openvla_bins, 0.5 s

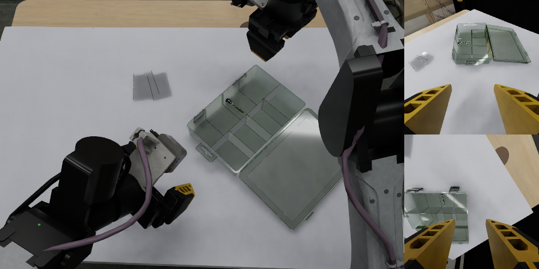R 130 -163 720, 0 39 92, 69 -67 28, 50. L -53 61 653, 58 -23 78, 69 65 -32, 69. Camera 706, -1 -43 -90

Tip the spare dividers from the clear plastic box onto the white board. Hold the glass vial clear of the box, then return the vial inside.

127 128 128 128 128 128 136 128 128 128 128 128 128 189
